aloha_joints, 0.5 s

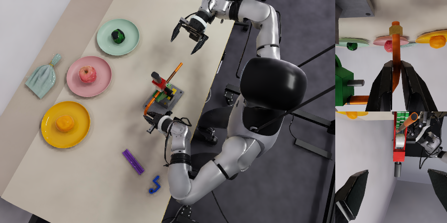R joints -83 -85 94 20 -82 21 -78, 297 -154 215, 19 96 -22, -98 19 -2, 80. L joints -64 71 -79 -34 89 0 -54, 326 102 105, 85 -16 -51, 20 98 2, 10. Camera 153 304 972, 12 -27 -96, -91 -40 0
[-1.118, 1.247, -1.385, -0.592, 1.554, 0.006, -0.939, 0.12, -1.443, -1.476, 1.641, 0.345, -1.437, 0.365, -1.369, 0.98]

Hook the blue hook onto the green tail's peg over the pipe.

[-1.121, 1.251, -1.386, -0.592, 1.542, -0.003, -0.927, 0.30, -1.443, -1.476, 1.641, 0.345, -1.437, 0.365, -1.369, 1.00]
